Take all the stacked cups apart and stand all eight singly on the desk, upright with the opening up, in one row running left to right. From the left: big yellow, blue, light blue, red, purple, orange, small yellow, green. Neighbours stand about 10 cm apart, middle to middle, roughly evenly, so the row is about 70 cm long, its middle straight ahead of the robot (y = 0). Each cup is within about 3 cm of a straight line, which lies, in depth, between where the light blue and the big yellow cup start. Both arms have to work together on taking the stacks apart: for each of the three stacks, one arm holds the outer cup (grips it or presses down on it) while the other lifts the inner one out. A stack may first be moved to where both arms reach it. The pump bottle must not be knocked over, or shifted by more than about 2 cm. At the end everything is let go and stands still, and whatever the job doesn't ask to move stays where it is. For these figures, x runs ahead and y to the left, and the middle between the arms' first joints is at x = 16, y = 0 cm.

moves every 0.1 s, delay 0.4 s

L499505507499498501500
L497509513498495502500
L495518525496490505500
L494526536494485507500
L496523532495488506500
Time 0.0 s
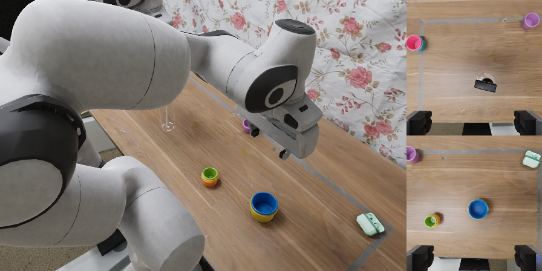C545 R533636382498600499563501423078e444551309 L456635480500600503560502420079e365551406

L497526536493486508500
L498527538492484509500
L499522531494487508500
L498524534493485508500
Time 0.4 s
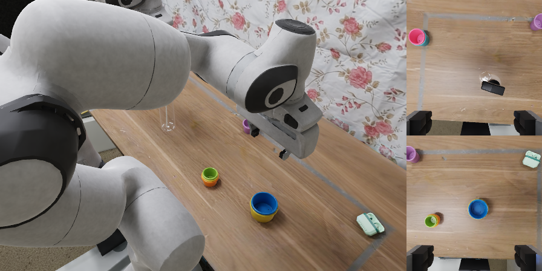C545 R533636382498600499563501423078e444551309 L454638485498600500566501425078e369549409

L497526536491483509500
L496527539489479509500
L495529541487478509500
L496530540485477509500
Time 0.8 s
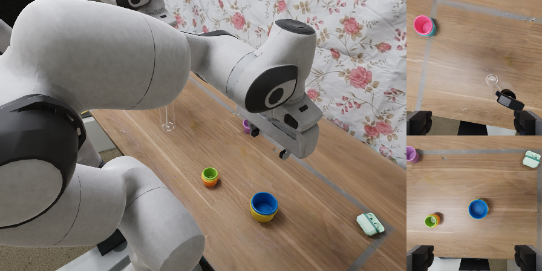C545 R533636382498600499563501423078e444551309 L452644493493600493575500434078e379545417

L497530539484477509500
L498529537484476508500
L498529537484476507500
L498528536483477506500
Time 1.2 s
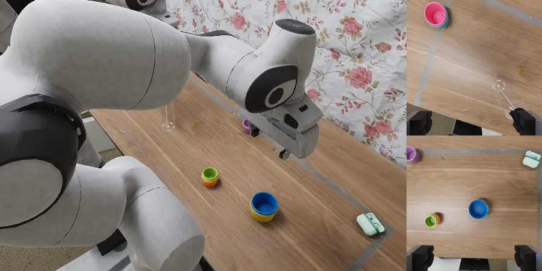C545 R533636382498600499563501423078e444551309 L451650501490598485585501447078e388544426

L498527536483477505500
L498527536483477504500
L499527537483477503500
L499528537483477502500
